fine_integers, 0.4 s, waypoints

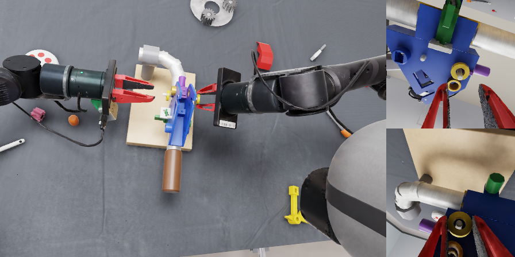R 395 30 171, 32 43 -85, -95 12 -30, 21. L 416 137 160, -13 -99 3, 95 -13 -29, 27. Camera 153 198 700, 31 -25 -92, -10 -97 24
39465,3028,17146,-17759,18759,1277,2087,41603,13735,16047,11458,13567,-15344,2695

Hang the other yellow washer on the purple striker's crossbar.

39549,3486,17045,-17725,18784,1314,0,41567,13698,16032,11502,13552,-15346,2666
